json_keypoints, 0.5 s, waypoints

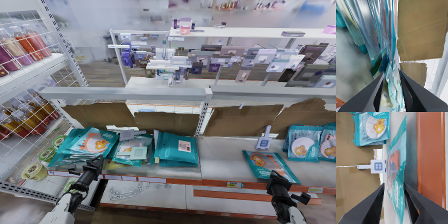R 362 -513 41, 79 -47 -39, -42 4 -91, 44. L 431 430 88, 96 -10 -27, 24 -23 94, 36. Base. Camera 155 59 723, 71 0 -70, 0 -100 0
{"right": {"points": [267.0, -456.5, 87.6, 375.8, -513.9, 70.5, 348.9, -511.4, 12.1]}, "left": {"points": [316.4, 441.5, 120.6, 438.2, 423.4, 114.8, 424.7, 436.1, 62.0]}, "base": [0.0, 0.0, 0.000]}

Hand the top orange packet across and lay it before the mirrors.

{"right": {"points": [283.4, -454.7, 116.7, 387.0, -511.8, 78.6, 348.6, -509.5, 26.2]}, "left": {"points": [335.5, 441.4, 121.3, 457.5, 423.4, 117.8, 444.3, 436.5, 63.4]}, "base": [-0.1, 0.0, 0.000]}
